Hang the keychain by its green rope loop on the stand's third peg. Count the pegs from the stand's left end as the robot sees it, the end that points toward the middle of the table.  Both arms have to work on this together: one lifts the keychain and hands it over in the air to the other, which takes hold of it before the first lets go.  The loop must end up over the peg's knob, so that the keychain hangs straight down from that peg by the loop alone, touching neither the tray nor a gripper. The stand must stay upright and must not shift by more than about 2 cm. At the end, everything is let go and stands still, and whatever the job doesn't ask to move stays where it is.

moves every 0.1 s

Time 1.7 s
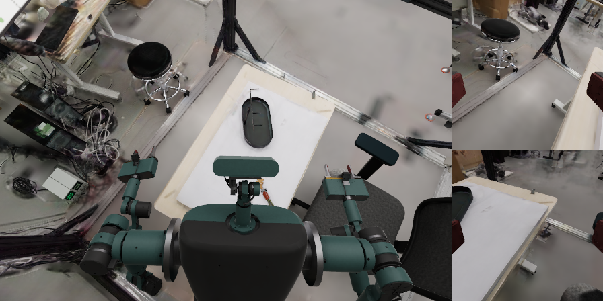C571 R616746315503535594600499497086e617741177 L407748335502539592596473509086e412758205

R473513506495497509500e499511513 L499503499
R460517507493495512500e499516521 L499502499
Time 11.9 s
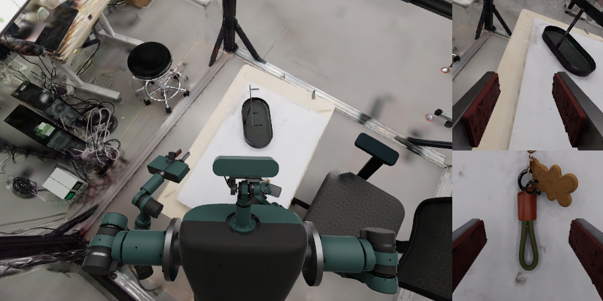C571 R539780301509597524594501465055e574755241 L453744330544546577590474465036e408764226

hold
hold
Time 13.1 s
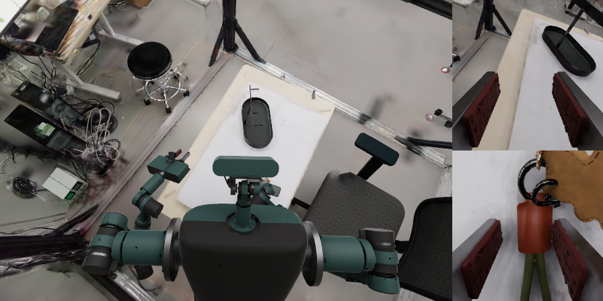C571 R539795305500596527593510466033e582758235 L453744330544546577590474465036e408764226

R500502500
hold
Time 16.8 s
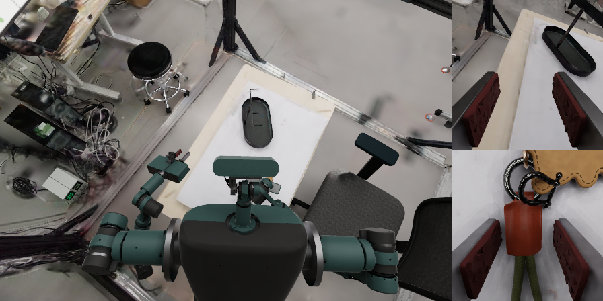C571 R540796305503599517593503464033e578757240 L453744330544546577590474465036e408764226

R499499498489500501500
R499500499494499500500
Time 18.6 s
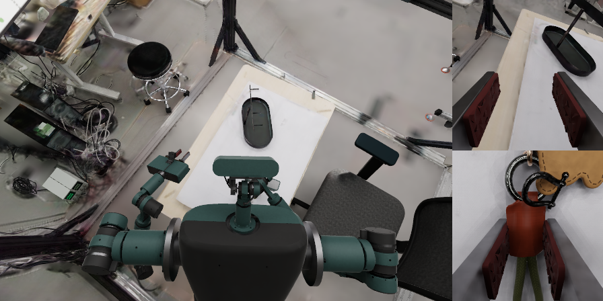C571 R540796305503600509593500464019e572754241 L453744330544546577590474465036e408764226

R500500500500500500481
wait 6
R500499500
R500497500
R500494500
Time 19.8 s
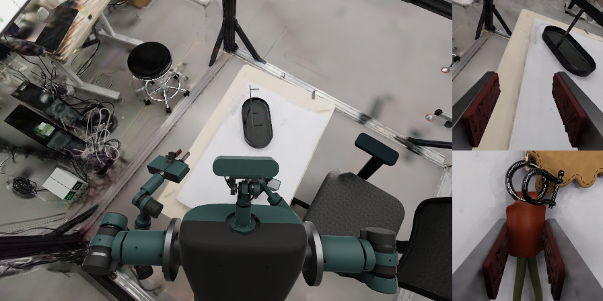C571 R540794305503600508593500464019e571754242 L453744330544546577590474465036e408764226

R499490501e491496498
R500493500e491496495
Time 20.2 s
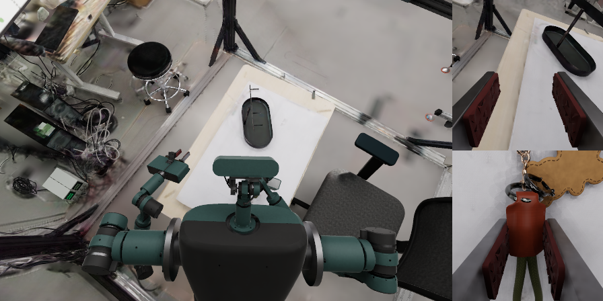C571 R540791305503600508594500465019e569752241 L453744330544546577590474465036e408764226

hold
hold
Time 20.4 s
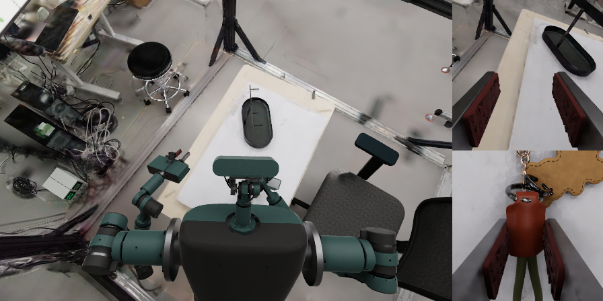C571 R540791305503600508594500465019e569752241 L453744330544546577590474465036e408764226

hold
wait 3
R500488500 L502500500
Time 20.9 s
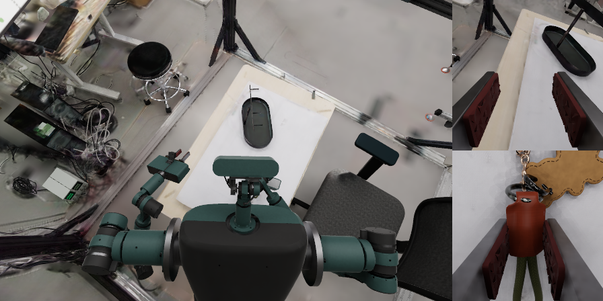C571 R540791305503600508594500465019e568752242 L453744331544546577590474465036e408764226

R500477500 L504499500500501500500
R503474503510506506490 L509499500500503500500
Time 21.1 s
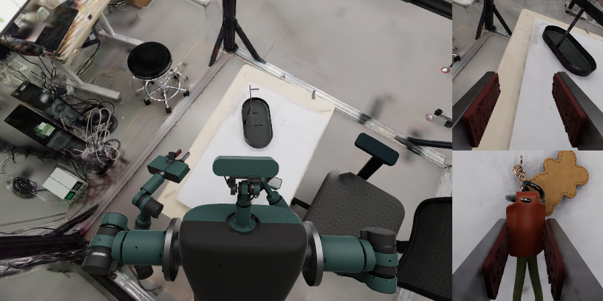C571 R539785305501599511593503463019e568752241 L453744330544546577590474464036e408764227

R508473506519513512490 L513499500500504500500
R509480505518523516490 L518498500500505501500
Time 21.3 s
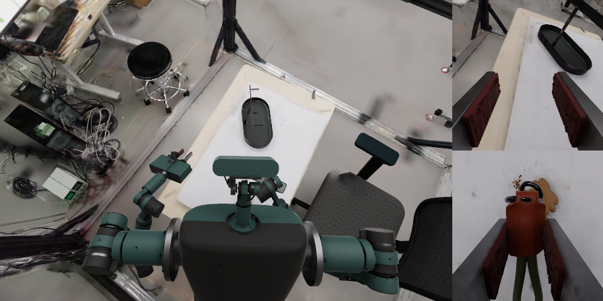C571 R541779307494596526586518452019e569753234 L457744330547547575588474461036e409765229

R510489504515531519490 L523497501500506501500e513502513
R508492504511533522490 L528496501500507501500e517502515
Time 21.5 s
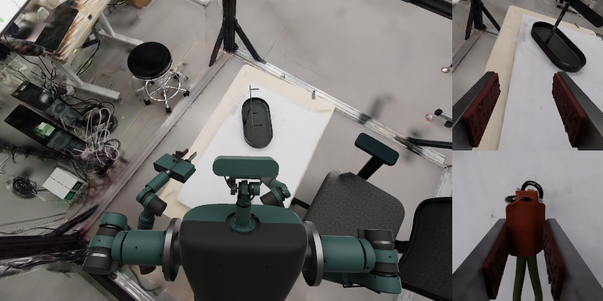C571 R543776308487591539568537436019e571753223 L462743330550547573587475457036e411765232

R508492505509534523490 L532496500500508501500
R508492506508532525490 L537495501501509501500
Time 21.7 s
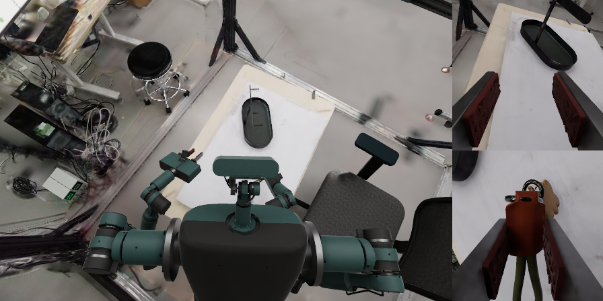C571 R544774310482585549541552425019e572752213 L469743330554548569584476451036e414765236

R508492507508531527490 L540494501501510501500
R509492507506529529490 L541494500500511501500
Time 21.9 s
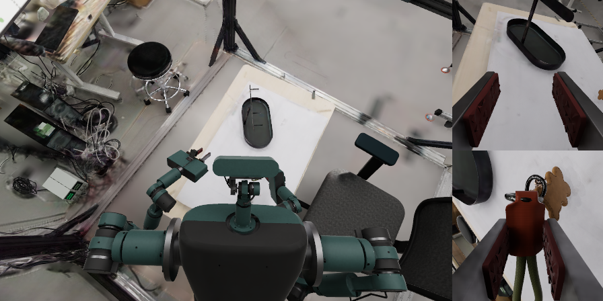C571 R547772312478577560510563423019e572749203 L478742330559548565580477444036e417765241

R509491510506527531490 L542495501500511501500e525497523
R510491511504526532490 L542495501501511501500e529495520
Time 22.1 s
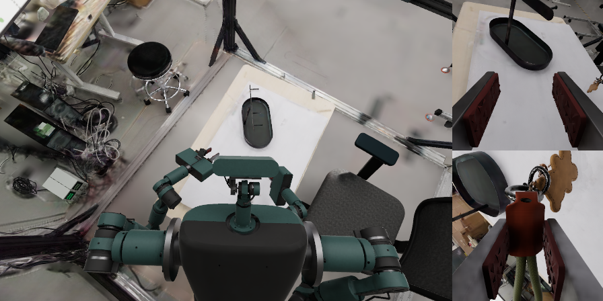C571 R549770314475570566486565426019e573746197 L486741329563549561576478439036e421764245

R510491511503525534490 L542495500500511501500
R510491513503523536490 L542493501500511502500
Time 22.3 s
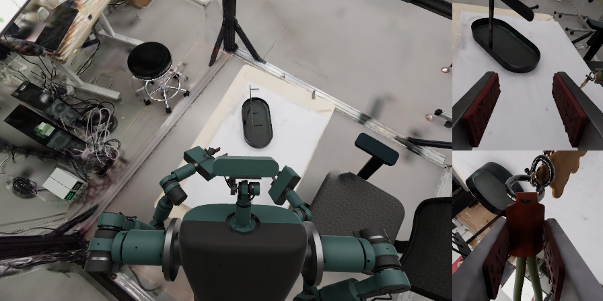C571 R552768317470558575450558436019e571741190 L497740329568549554570479431036e426763251

R510490514503521537490 L542494501500511502500
R511491514501518538490 L542494501500511501500e526490518
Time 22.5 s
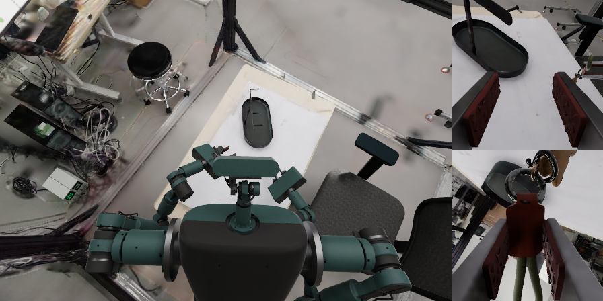C571 R554765320467547582426541447019e571740187 L506739329572550548564480426036e431761256

R510489516502516539490 L542494501501511501500e529489515
R510490515501513538490 L543493500500511501500
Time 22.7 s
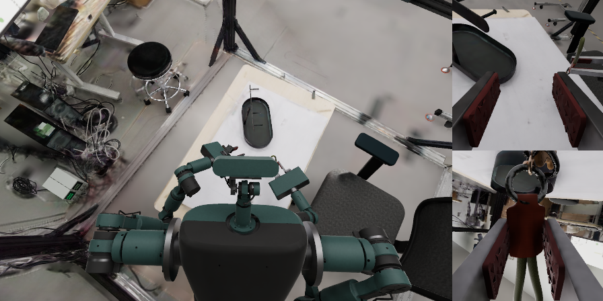C571 R556763323464535587411517457019e572740187 L516738329575551542557481420036e436759260

R510491515500510536490 L542494500500511501500
R507493511501507526490 L541494501500511501500
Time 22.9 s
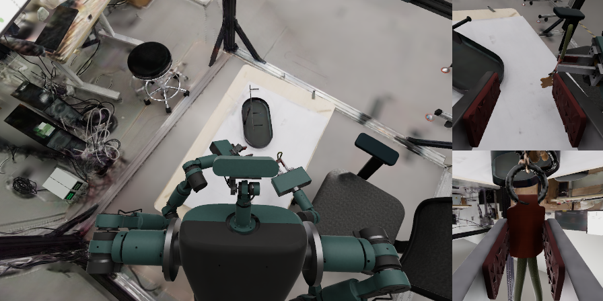C571 R559761326463525590407495464019e575743188 L525737328578552535551481416036e440756265

R504496506501504515490 L541494500500511501500
R502499503500502507490 L538494500501510501500e524484512
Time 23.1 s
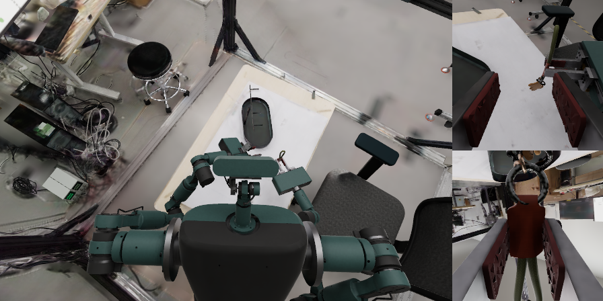C571 R559760327463521591407487465019e577744188 L531737328579553530545482413036e443753268

L534495501501509501500e524484509
L529496500500507501500
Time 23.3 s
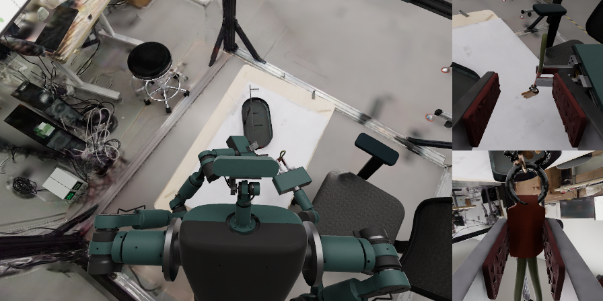C571 R559760327464521591407486466019e577744188 L540736328581554524538483409036e449749270

L524495500500506500500
L519496500500505500500
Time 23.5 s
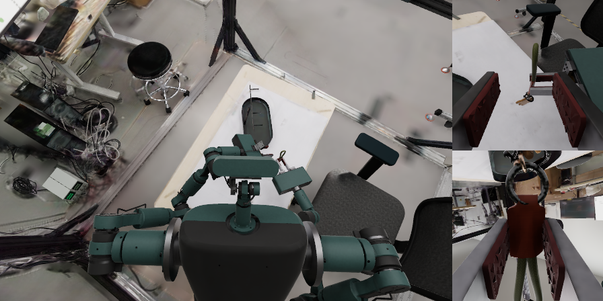C571 R559760327464521591407486466019e577744188 L545735328582554520534483408036e452747272

L515497501500504501500
L510498501e514493498
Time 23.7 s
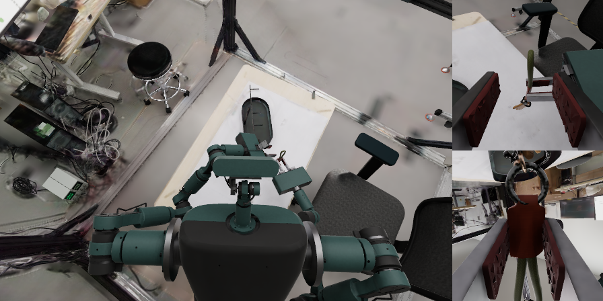C571 R559760327464521591407486466019e577744188 L548734328582555518532483407036e454745274

L506498500500501500500e513496493
L504499499
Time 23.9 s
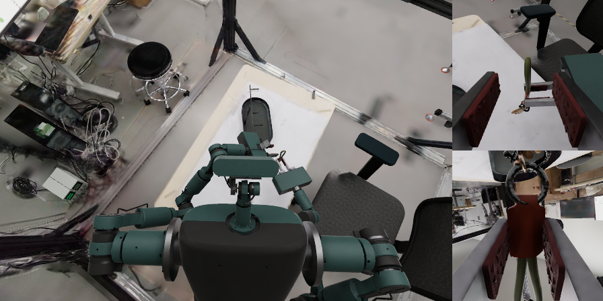C571 R559760327464521591407486466019e577744188 L549734328582554518531483407036e456744272

hold
hold
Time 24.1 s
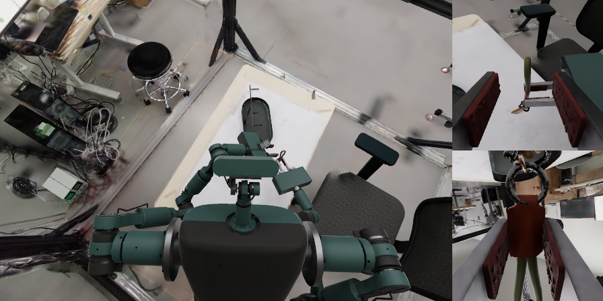C571 R559760327464521591407486466019e577744188 L549734328582554518531483407036e456744272

hold
L504503501500501500494
L509506502500501500494
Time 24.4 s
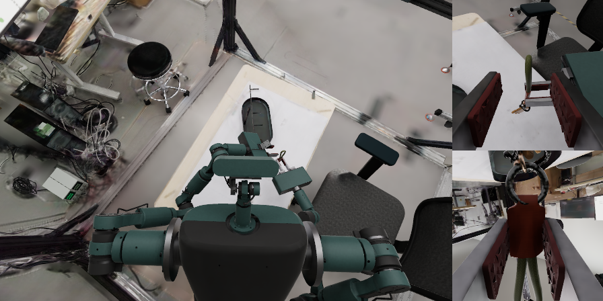C571 R559760327464521591407486466019e577744188 L550735328582555517531483406032e457744272

L516510503
L522513504
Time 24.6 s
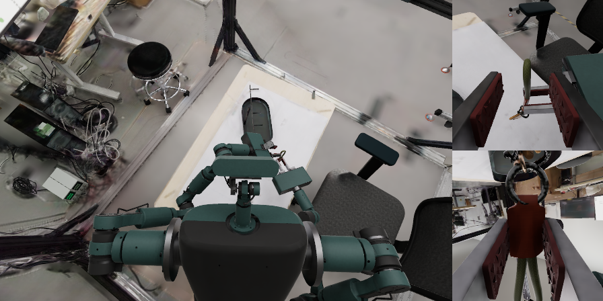C571 R559760327464521591407486466019e577744188 L555738329582555517531483406031e458743272

L520513504e512495494
L517510504e512495494
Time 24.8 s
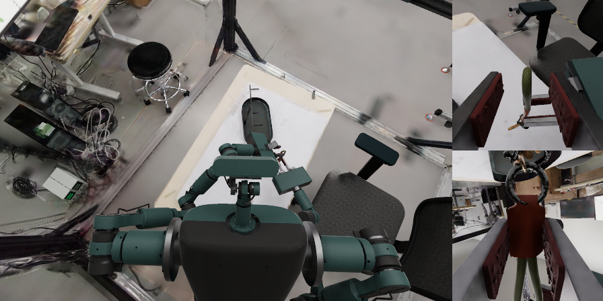C571 R559760327464521591407486466019e577744188 L559740330582555517530483406031e460742271

L512506502
L506504501
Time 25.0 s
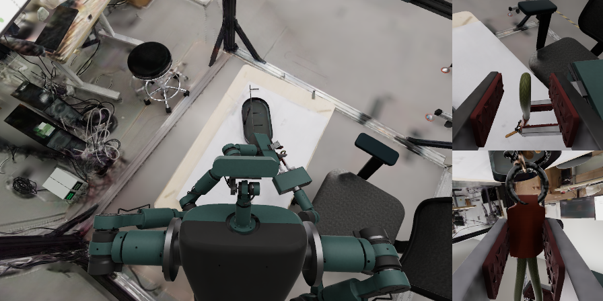C571 R559760327464521591407486466019e577744188 L561742330582555517530483406031e461742271

L503502501
hold
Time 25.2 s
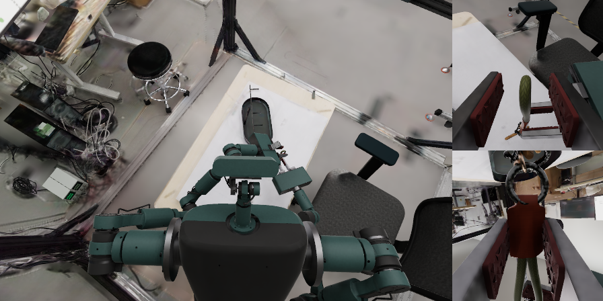C571 R559760327464521591407486466019e577744188 L561742330582555517530483406031e461741271

hold
hold
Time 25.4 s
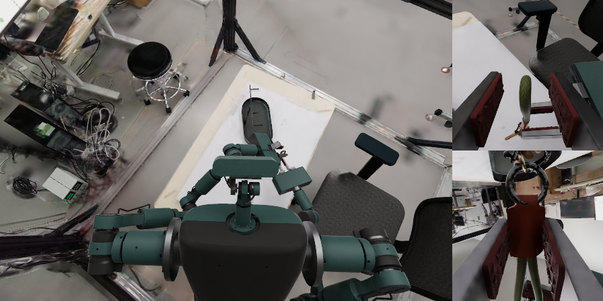C571 R559760327464521591407486466019e577744188 L561742330582555517530483406031e461741271

L500498500500500500491
L501497501500500500491
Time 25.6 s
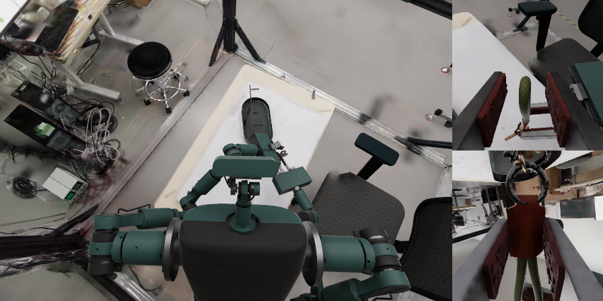C571 R559760327464521591407486466019e577744188 L562742330582555517530483406025e461741271

L501498501500500500475
L500500500500500500477
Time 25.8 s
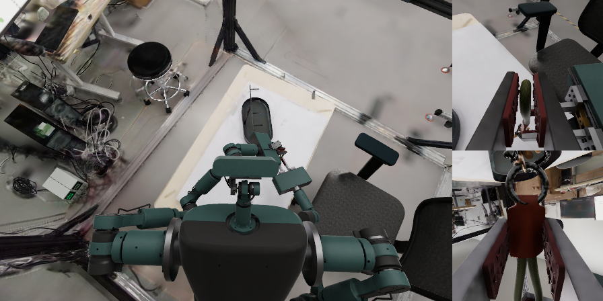C571 R559760327464521591407486466019e577744188 L562741330582554517530483406007e461741271

L500500500500500500492
hold
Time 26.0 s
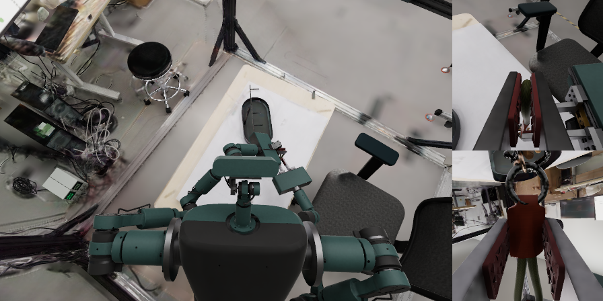C571 R559760327464521591407486466019e577744188 L562741330582554517530483406005e461741271

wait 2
R500500500500500500517
R500500500500500500517
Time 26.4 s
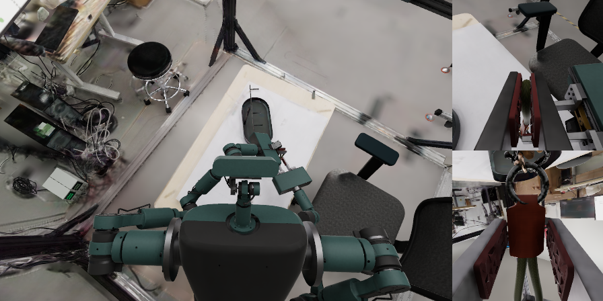C571 R559760327464521591407486466030e577744188 L562741330582554517530483406005e461741271

R500500500500500500511
hold
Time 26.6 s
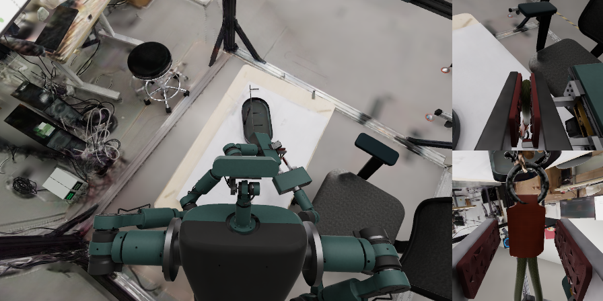C571 R559760327464521591407486466035e577744188 L562741330582554517530483406005e461741271

hold
hold
R502499494500500500540
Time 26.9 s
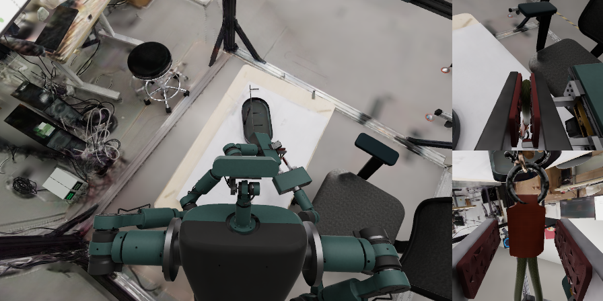C571 R559760327464521591407486466043e577743188 L562741330582554517530483406005e461741271

R505497489500500500540
R509498492500498499535 L498500503501498499497
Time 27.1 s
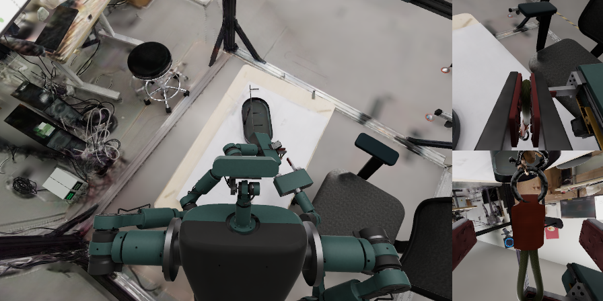C571 R561760325463521591407486466076e579743186 L562741331582554517531483406005e461741271

R511499496500496498517 L497500506502496499497
R513501517500492497500 L493499513504490499497
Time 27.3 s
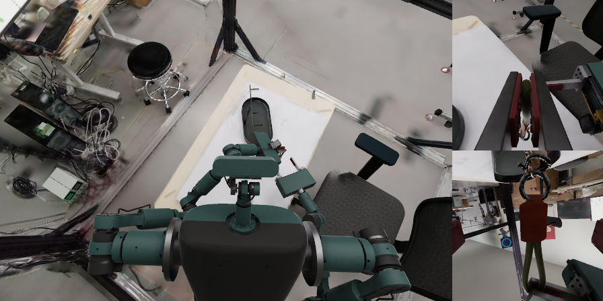C571 R563760326460521589409487462086e585746188 L561740333582553523535485408005e461742269

R514504537500488496500 L489498519506485499497
R514504543501487495500 L485498526508481498497
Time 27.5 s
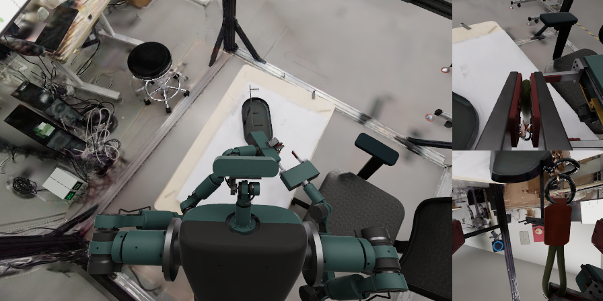C571 R566761334452522585412490453086e595755200 L558740338579550536547489413005e461744265

R514505544501487495500 L482497531510477498497e508507469
R515504545501488496500 L482498534510477498497e511502471
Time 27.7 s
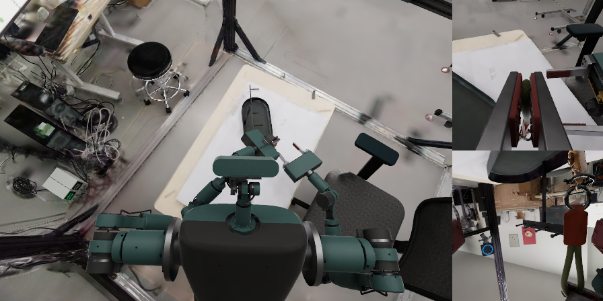C571 R569762343445524580417492445086e606761213 L554739345572546553562494422005e462745260

R516504545501488496500 L484500536508479498497
R515505543501488495500 L486501539507483499497
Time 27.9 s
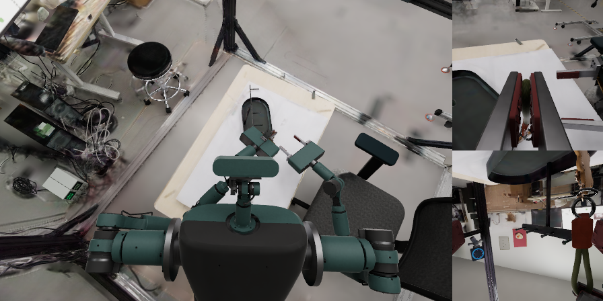C571 R572763352438525574422495437086e616762227 L551739353564541566573497431005e464745256

R514503543501488496500 L487501542507485499497
R512503535501490497500 L491503546506488499497
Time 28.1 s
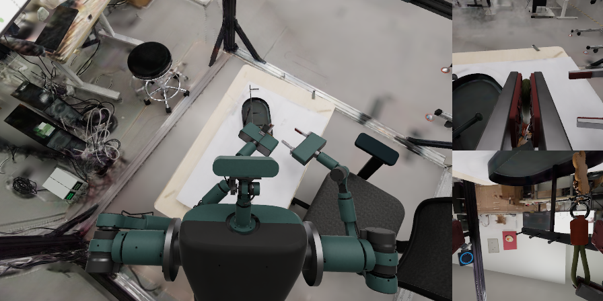C571 R575764361433527569428498430086e623761239 L549740363556537574580499440005e466743257

R510503527500493497500 L493505549505491500497
R506500518500495498500 L494505550503493499497e499486533
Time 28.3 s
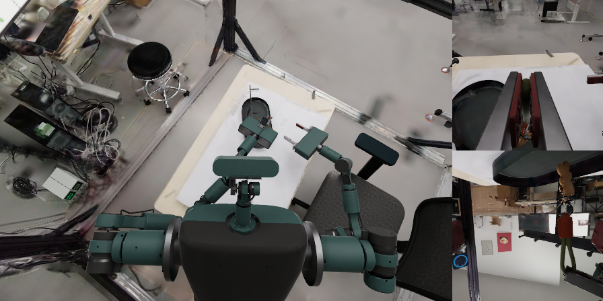C571 R577765366430528566431499427086e627759246 L548742374552535578583499445005e468740262

R504501511e510494515 L495506551503493499497e496483538
R502500505e508496506 L495500549504494500497
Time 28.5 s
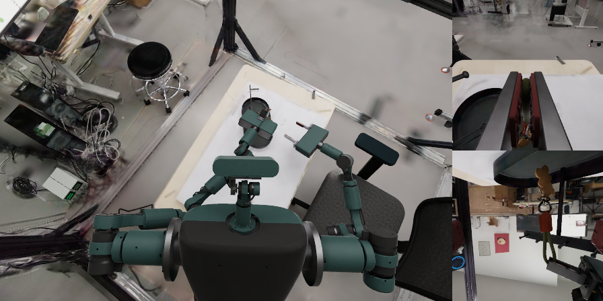C571 R577765367429529564433499426086e628759248 L547744384548533581586499449005e467736270

L496503542503496500497
L497501534503496500497
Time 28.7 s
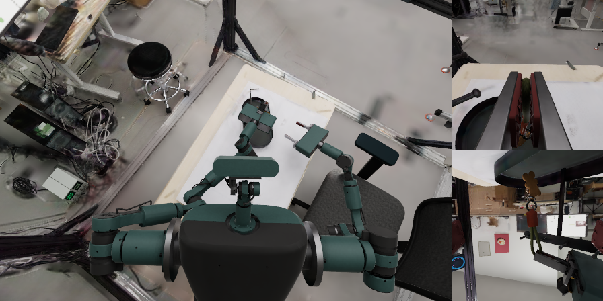C571 R578765368429529564433499426086e629758249 L546745393545531584588500453005e467731277

L497500528503497501497
L498499519
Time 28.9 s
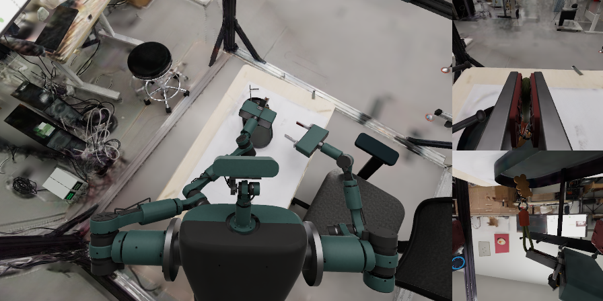C571 R578765368429529564433499426086e629758249 L547745398544530585589500454005e467728281

L500497511501499500497
L500499505
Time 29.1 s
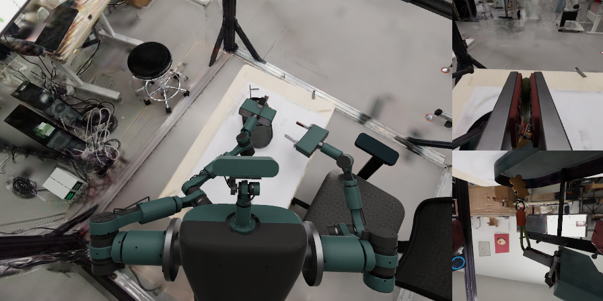C571 R578765368429529564433499426086e629758249 L546744400543530585589500455005e466726284

L500498502
hold
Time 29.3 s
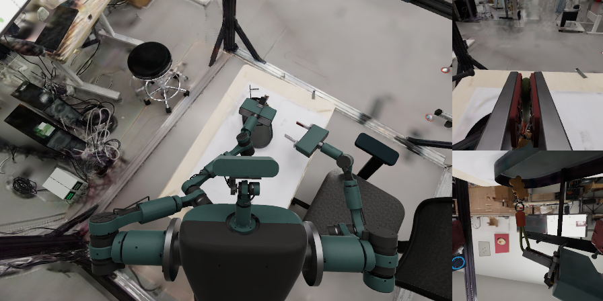C571 R578765368429529564433499426086e629758249 L546744400543530585589500455005e466725284

hold
hold
L499499495499498502497
